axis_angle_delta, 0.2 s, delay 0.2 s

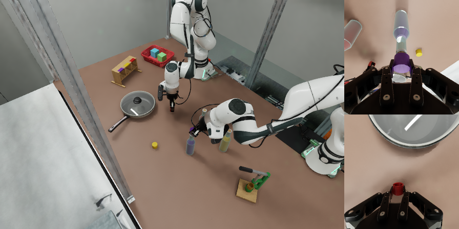R 438 -315 45, 0 3 -100, -60 -80 -2, 34. L 547 8 227, 14 -48 -86, 96 27 0, 34. Camera 1019 443 1100, -39 -52 -76, -80 61 0

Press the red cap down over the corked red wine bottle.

right position: -0.7 0.8 6.7; rotation: 0.87 0.36 -0.35 10.0; gripper: 0.0
left gripper: 0.0
